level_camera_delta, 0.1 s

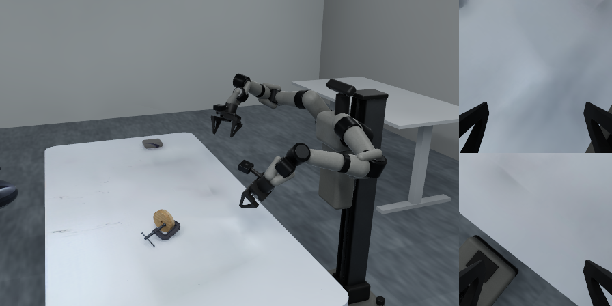R -28 631 1984, -28 85 -45, -85 0 53, 89. L 67 707 1478, -53 72 45, 50 -16 85, 89. Base. Camera 823, 0 34 94, 100 0 0

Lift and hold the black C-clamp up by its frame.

R500500500 L500500500500500500499 B510502500
